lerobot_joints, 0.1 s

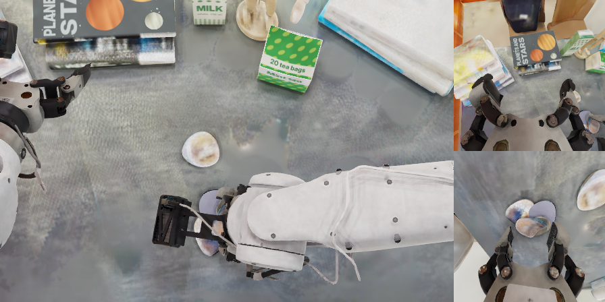R joints -11 -66 -23 -110 -23 15 58, 243 2 29, 2 23 -97, 98 -17 -2, 73. L joints 88 -58 -81 -127 62 17 -57, 454 245 206, 80 -12 -59, -14 -99 0, 120. Camera 222 6 913, 15 0 -99, -3 -100 0
{"right_j1.pos": -11.1, "right_j2.pos": -65.6, "right_j3.pos": -23.1, "right_j4.pos": -110.0, "right_j5.pos": -23.3, "right_j6.pos": 14.9, "right_j7.pos": 57.7, "right_grip.pos": 61, "left_j1.pos": 88.2, "left_j2.pos": -57.7, "left_j3.pos": -81.4, "left_j4.pos": -127.2, "left_j5.pos": 62.2, "left_j6.pos": 17.2, "left_j7.pos": -57.2, "left_grip.pos": 100}

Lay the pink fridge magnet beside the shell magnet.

{"right_j1.pos": -11.7, "right_j2.pos": -65.9, "right_j3.pos": -23.4, "right_j4.pos": -109.1, "right_j5.pos": -23.6, "right_j6.pos": 14.6, "right_j7.pos": 57.1, "right_grip.pos": 61, "left_j1.pos": 88.2, "left_j2.pos": -57.7, "left_j3.pos": -81.4, "left_j4.pos": -127.2, "left_j5.pos": 62.2, "left_j6.pos": 17.2, "left_j7.pos": -57.2, "left_grip.pos": 100}
